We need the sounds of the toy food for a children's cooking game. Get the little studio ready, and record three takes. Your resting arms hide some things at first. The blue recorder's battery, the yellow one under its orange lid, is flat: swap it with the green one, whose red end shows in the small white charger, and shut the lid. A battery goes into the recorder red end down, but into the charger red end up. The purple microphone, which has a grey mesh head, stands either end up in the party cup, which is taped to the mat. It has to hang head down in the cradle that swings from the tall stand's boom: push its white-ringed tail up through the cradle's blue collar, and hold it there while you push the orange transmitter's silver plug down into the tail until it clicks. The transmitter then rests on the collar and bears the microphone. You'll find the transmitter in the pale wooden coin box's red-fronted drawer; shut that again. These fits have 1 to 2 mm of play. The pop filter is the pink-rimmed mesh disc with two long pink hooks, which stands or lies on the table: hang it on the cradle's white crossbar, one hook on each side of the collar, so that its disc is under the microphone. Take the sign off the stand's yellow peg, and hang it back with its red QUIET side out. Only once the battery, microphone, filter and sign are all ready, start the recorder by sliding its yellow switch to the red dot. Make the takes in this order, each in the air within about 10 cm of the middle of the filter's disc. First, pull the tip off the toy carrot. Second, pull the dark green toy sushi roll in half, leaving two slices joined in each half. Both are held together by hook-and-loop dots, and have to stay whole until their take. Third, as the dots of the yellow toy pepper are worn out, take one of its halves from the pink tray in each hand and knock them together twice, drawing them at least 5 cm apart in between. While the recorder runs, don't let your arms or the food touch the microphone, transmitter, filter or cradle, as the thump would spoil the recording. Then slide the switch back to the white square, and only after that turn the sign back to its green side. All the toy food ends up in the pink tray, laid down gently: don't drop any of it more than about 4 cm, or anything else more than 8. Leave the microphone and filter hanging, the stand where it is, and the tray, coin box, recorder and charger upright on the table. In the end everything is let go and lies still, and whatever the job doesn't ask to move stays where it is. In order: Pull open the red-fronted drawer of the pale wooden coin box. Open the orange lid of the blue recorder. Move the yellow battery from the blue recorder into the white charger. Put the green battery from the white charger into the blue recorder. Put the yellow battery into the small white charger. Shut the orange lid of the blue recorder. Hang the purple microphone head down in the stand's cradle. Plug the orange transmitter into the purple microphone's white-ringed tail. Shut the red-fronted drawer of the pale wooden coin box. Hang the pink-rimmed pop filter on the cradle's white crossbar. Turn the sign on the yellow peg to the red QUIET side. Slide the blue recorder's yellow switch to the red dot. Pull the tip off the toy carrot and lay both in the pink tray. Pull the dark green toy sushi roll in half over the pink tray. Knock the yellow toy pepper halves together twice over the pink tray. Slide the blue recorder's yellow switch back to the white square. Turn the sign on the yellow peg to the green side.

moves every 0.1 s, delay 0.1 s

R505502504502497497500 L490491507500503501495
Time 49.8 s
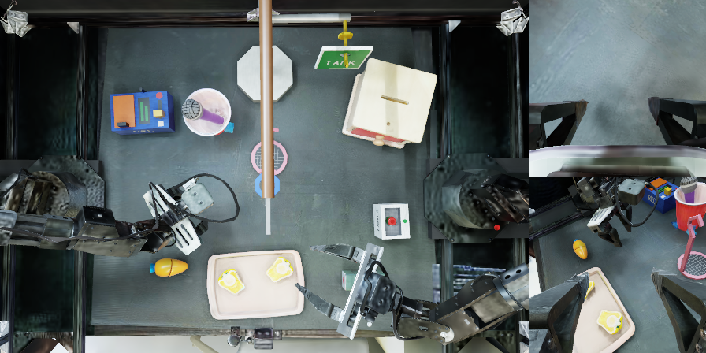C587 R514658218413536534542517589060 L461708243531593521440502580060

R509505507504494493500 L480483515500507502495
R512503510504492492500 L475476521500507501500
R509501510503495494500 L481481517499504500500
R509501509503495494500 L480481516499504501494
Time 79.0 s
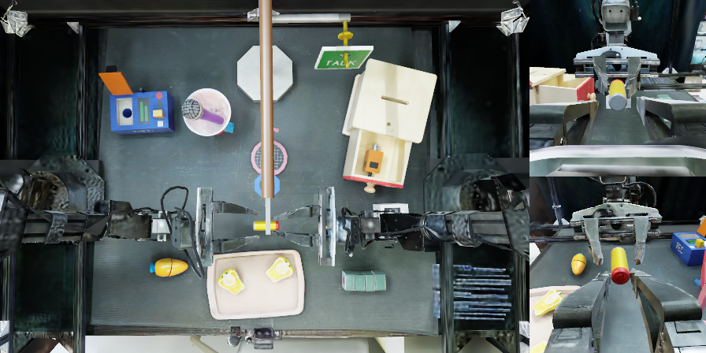C587 R502676233400499503503499600017 L497676234600501499502499600037

hold
R512501500498498492500
R525502499496496484500
R536503499494496479500
R539506501494496477500
R540508501495496476500
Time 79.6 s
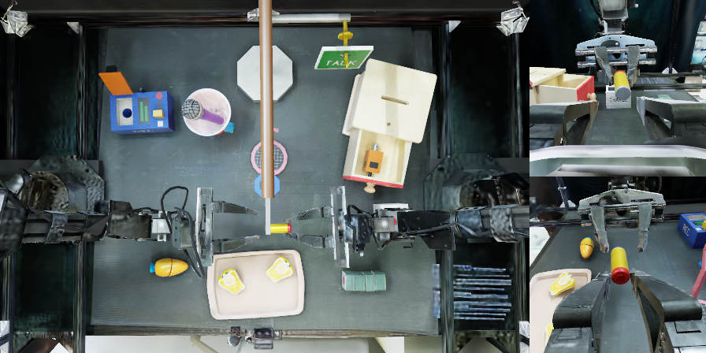C587 R510675232401516497498504600017 L497676234600501499501499600037

R542509501496496476500
R539507499498497476500
R535504499499497477500
R533507498499497476500
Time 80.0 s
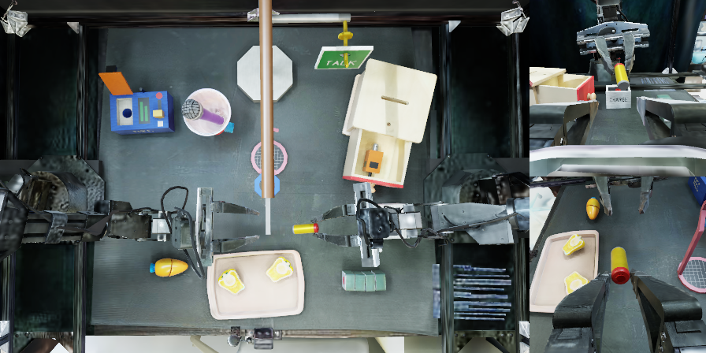C587 R523676231410542491495510599017 L497676234600501499501499600037

R530508499500498476500
R528511500501499476500
R525512501503499476500
R522513501504498476500
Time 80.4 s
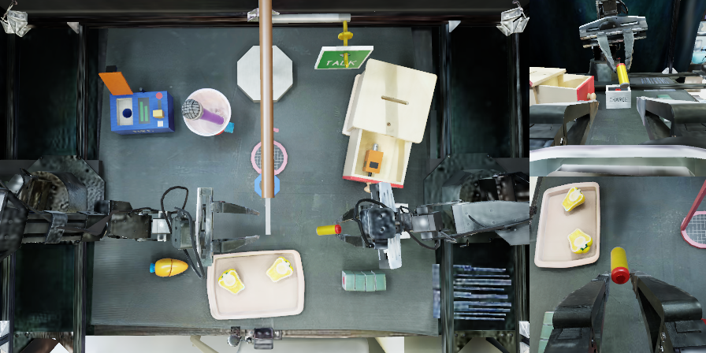C587 R534679231425565489496512599017 L497676234600501499501499600037

R521514500503498476500
R519515500503499476500
R518516500504499475500
R517516499504498475500
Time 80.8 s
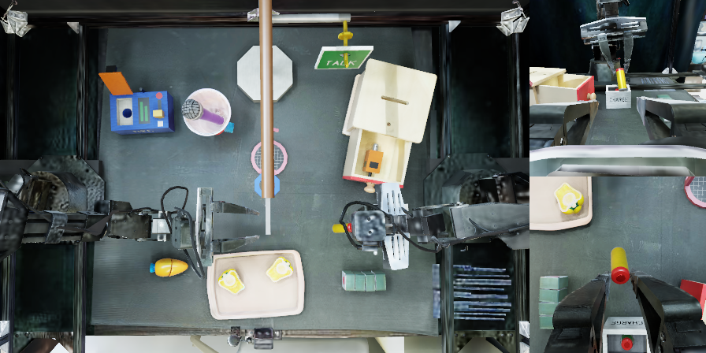C587 R541683231446584491497509600017 L497676234600501499501499600037

R517515498504498475500
R517515498505498475500
R516515498505498475500
R515514498505498475500
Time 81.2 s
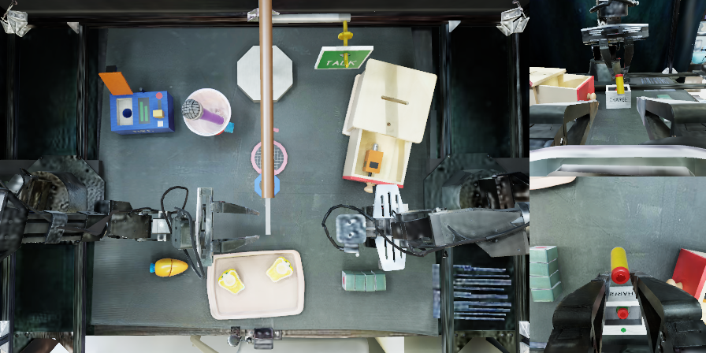C587 R547688231472596495498505600017 L497676234600501499501499600037

R513513498506498475500
R512521498505499482500
R511527498503499488500
R510528499501499492500
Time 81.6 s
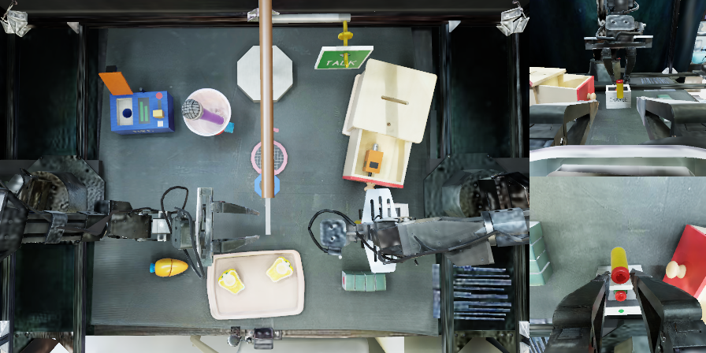C587 R551693231495600500497500600017 L497676234600501499501499600037

R511526500501499494500
R511522500501499494500
R509517500501499495500
R507515499501499496500
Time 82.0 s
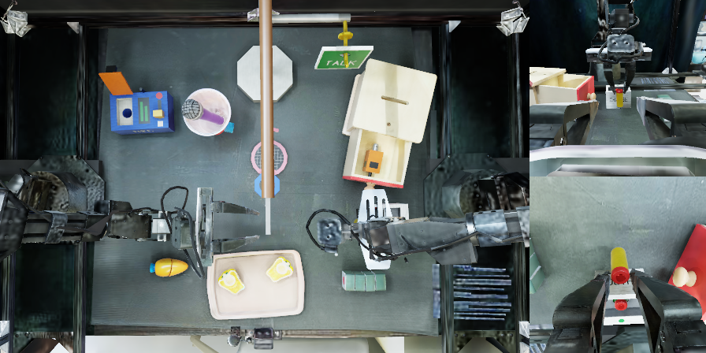C587 R553700231500600501497499600017 L497676234600501499501499600037

R506514499501499497500
R505513499
R505512499
R505512499500499498500
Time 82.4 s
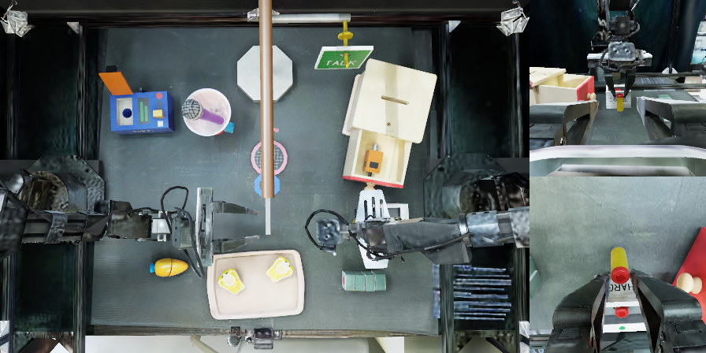C587 R552703231500600501497499600017 L497676234600501499501499600037

R505512499
R505512499
R506510500
R506508500500499497500
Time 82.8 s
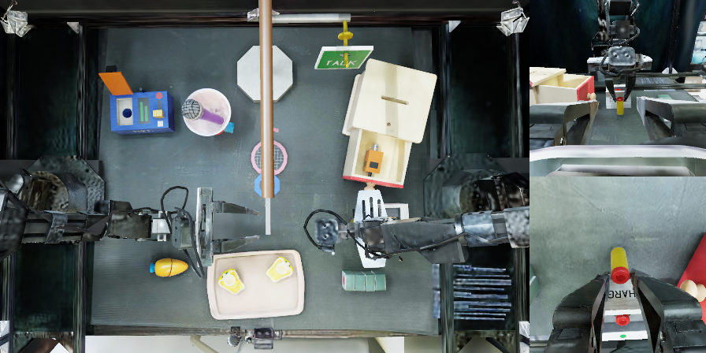C587 R552705231499600501497499600017 L497676234600501499501499600037

R507507500500499497500
R507506500500499497500
R507505500501499497500
R506505500501500497500
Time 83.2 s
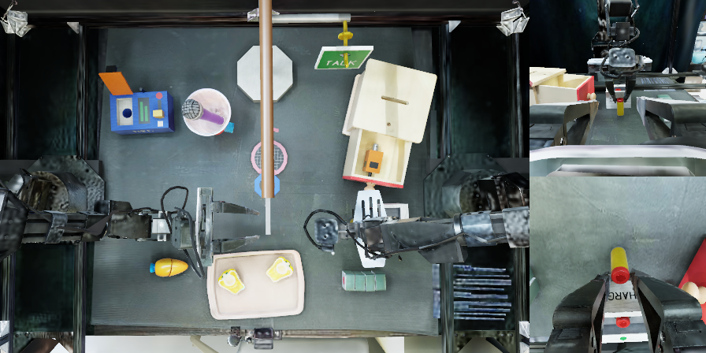C587 R552706231499600501497499600017 L497676234600501499501499600037

R505504500
R504502500
R502501500
hold
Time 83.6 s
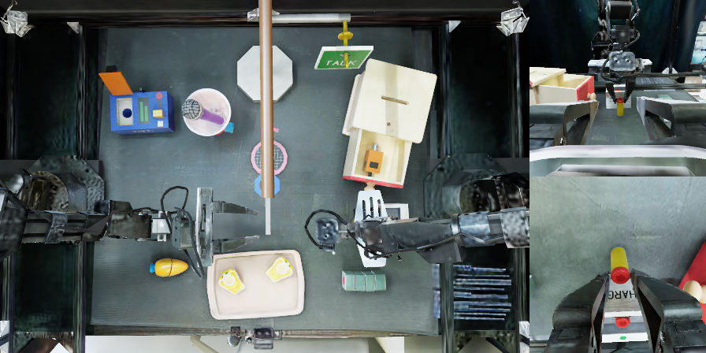C587 R553707231501600501496499600017 L497676234600501499501499600037

hold
hold
hold
R500500499500500500514
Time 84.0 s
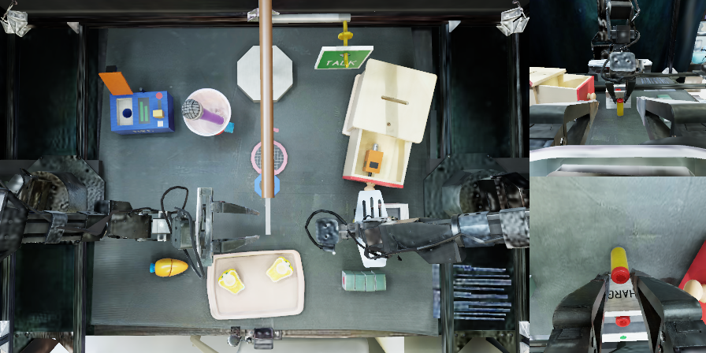C587 R553707231501600502496498600017 L497676234600501499501499600037

R500500499500500500514
R500500500500500500510
hold
hold
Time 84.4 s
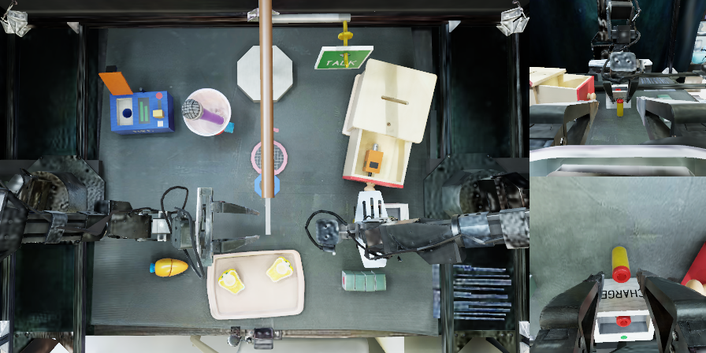C587 R553707231501600502496498600030 L497676234600501499501499600037

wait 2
R501476500499500501500
R503451500499500503500
R515457500499500504500
R525476500499500503500
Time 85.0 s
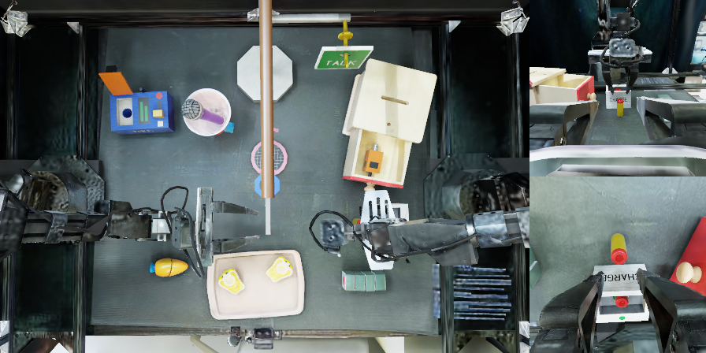C587 R555699231501600502496498600030 L497676234600501499501499600037

R529492500
R527497500
R522499500
R516503500
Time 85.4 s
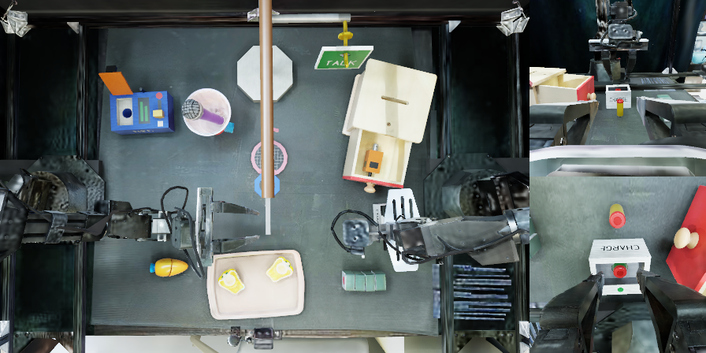C587 R564695231499600501496499600030 L497676234600501499501499600037

R511507500
R507508500
R505508499
R505507499
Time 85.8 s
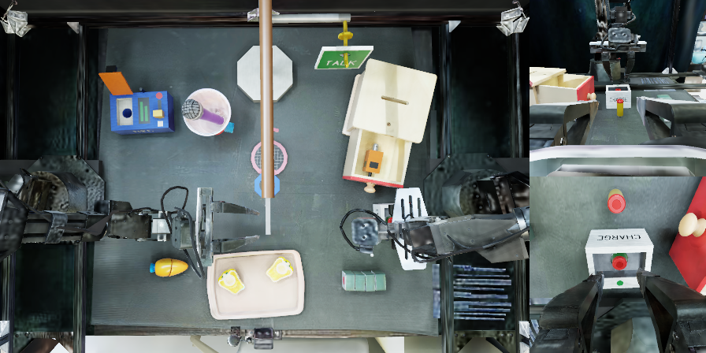C587 R568697232499600501496499600030 L497676234600501499501499600037

R505507499
R505507499
R504506499
R503503499
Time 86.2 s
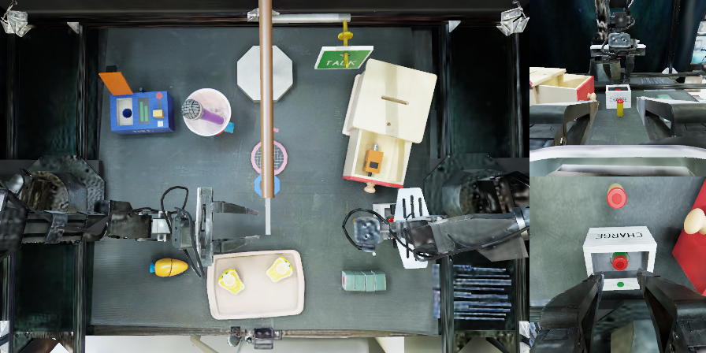C587 R570699232499600501496499600030 L497676234600501499501499600037

R502501499
hold
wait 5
R501509500501499499500
R503518501
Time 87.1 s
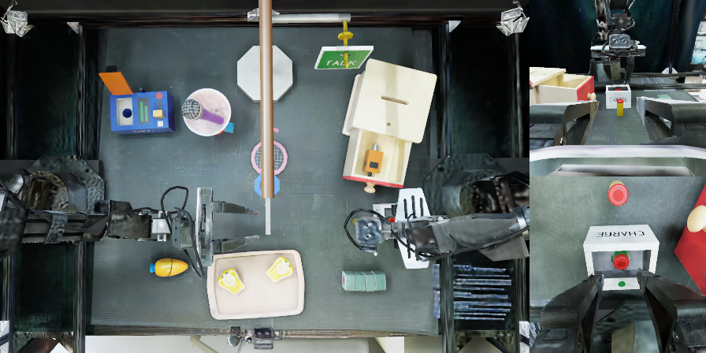C587 R570700231499600501496499600030 L497676234600501499501499600037

R501517501
R497512500500500501500
R497506501
R499503501
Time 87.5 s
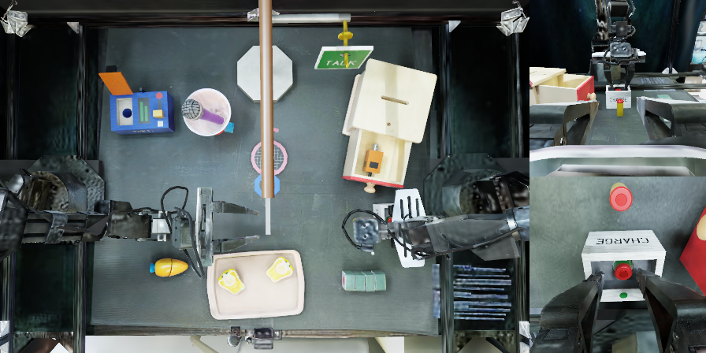C587 R570704231498600501496499600030 L497676234600501499501499600037

R501502501
R501502502
R501502501
R501502501
R501501501500500499494
R500501501500500499494
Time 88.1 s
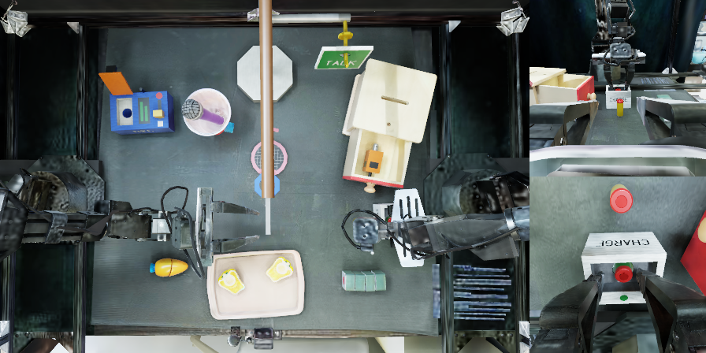C587 R570705231498600501496499600030 L497676234600501499501499600037

R500500501500500499487
R500500501500500500487
R500500501500500500488
R499499500500500500490
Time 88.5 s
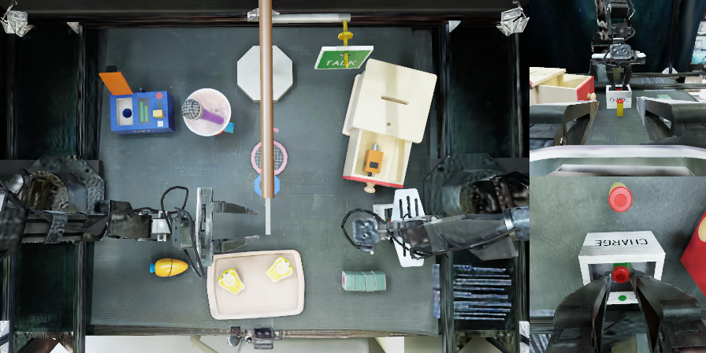C587 R570705231499600501496499600016 L497676234600501499501499600037

R499500500500500500494
R499500500500500500494
R495491499500500502494
R491483498499500504504
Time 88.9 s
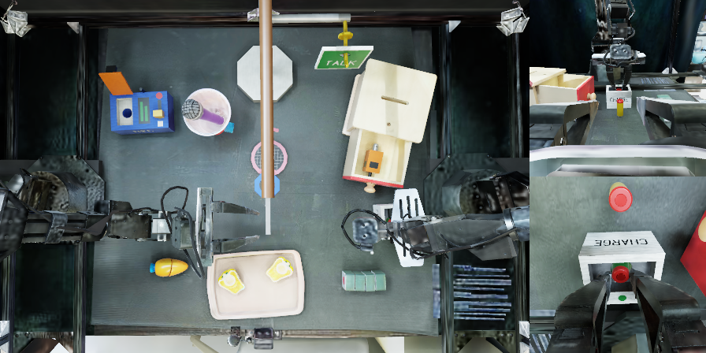C587 R570705231499600501495499600016 L497676234600501499501499600037

R491479498499500504500
R493480498499501503500
R495482499
R495482499
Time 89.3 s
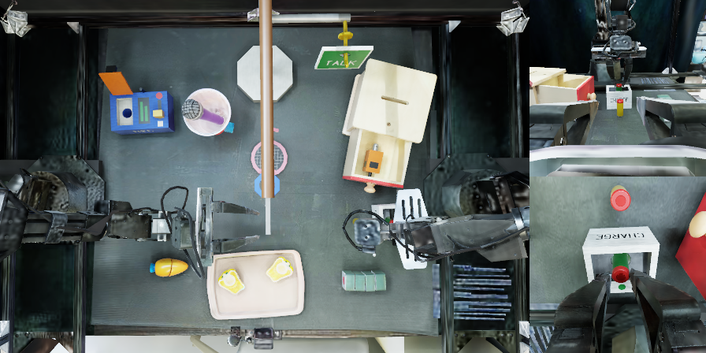C587 R569700231498600501496499600016 L497676234600501499501499600037

R496482499
R497482499
R496478499
R496474499
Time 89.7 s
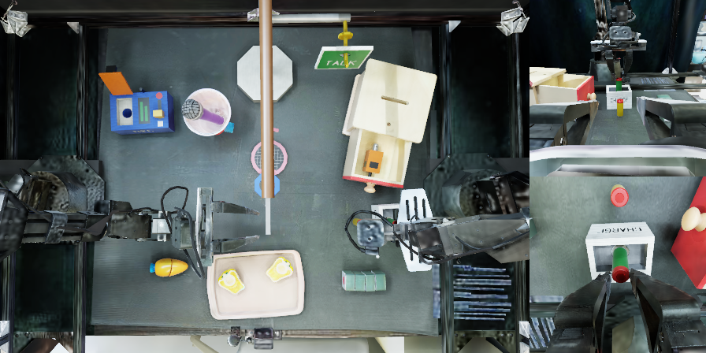C587 R569695231498600501496499600016 L497676234600501499501499600037

R494479500498501508500
R492485501495502514500
R486489501493503519500
R484491501493503520500
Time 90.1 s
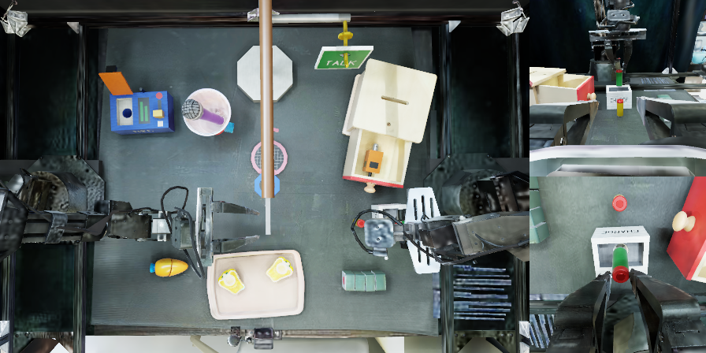C587 R567689231487599497497502600016 L497676234600501499501499600037

R481491500494503521500
R481492500494503521500
R479491500494502522500
R477490500495502522500
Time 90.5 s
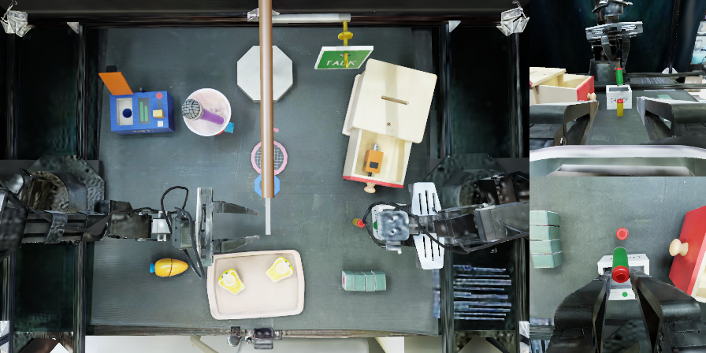C587 R561685231463592490498510600016 L497676234600501499501499600037

R475488500495502523500
R474489500496502523500
R471490501497502522500
R468492500497502521500
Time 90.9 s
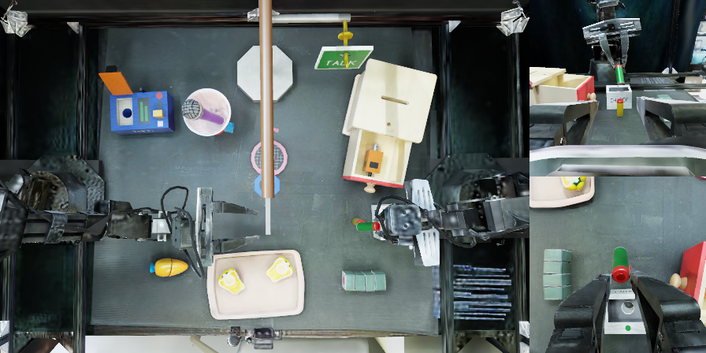C587 R552682231439578487497514599016 L497676234600501499501499600037

R463492501498502521500
R460491501499503522500
R458491502501504521500
R457491500502503520500
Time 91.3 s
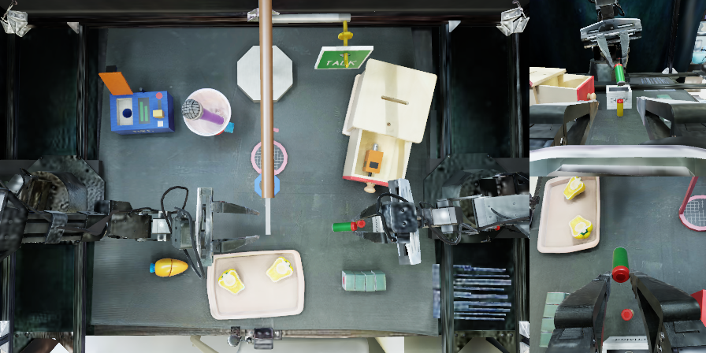C587 R540679232421560488496514599016 L497676234600501499501499600037

R464493498503502516500
R464494497504502515500
R460492498504504516500
R462490497504503515500
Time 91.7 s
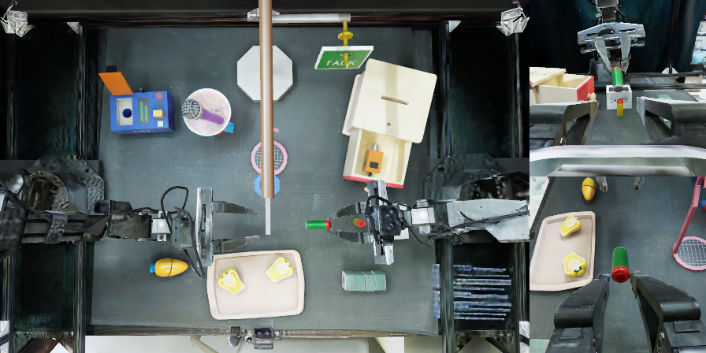C587 R527678233411545494497509600016 L497676234600501499501499600037

R462490497506503516500
R464491497506503516500
R469491497506503515500
R474492496503501515500
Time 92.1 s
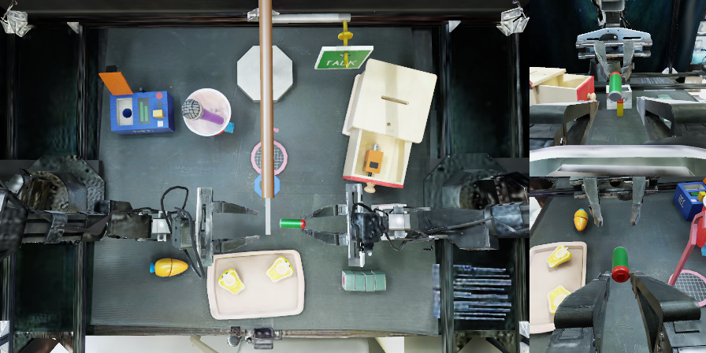C587 R515677234405530501501501600016 L497676234600501499501499600037

R477493496501500515500
R481493496500499514500
R485492497500500512500
R487493498499500510500
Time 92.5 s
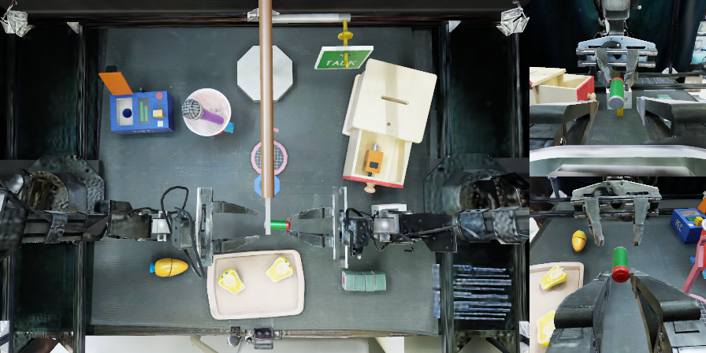C587 R508677233401516502502498600016 L497676234600501499501499600037

R489495498499500509500
R490495499499499510500
R490495500499499510500
R490496500499500509500
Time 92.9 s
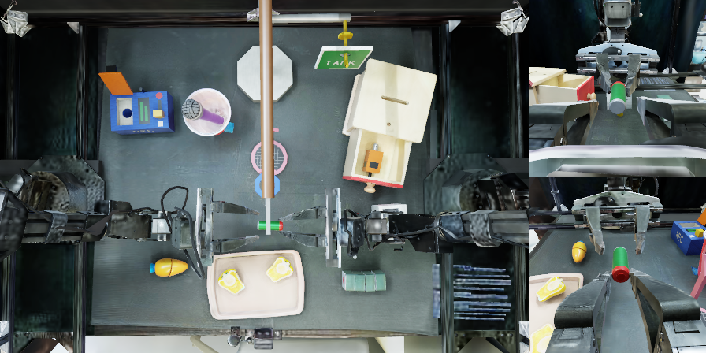C587 R505678233400507502502498600016 L497676234600501499501499600037

R492495499499500507500
R496494498499499505500
R498493498498499503500
R498493499498500503500
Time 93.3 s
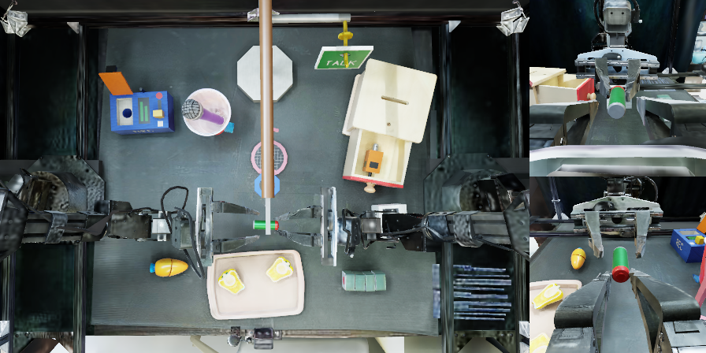C587 R503678233400501502502497600016 L497676234600501499501499600037

R498494499
R498494499
R499495499
R500496499
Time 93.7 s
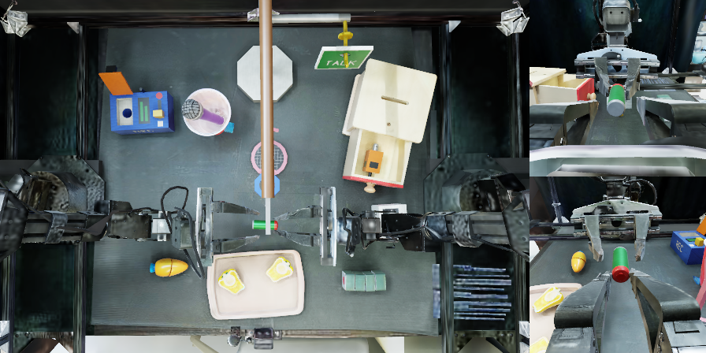C587 R503677233400500503503498600016 L497676234600501499501499600037

R500497499
R500497500
R500498500
R500498500
R500498500
hold
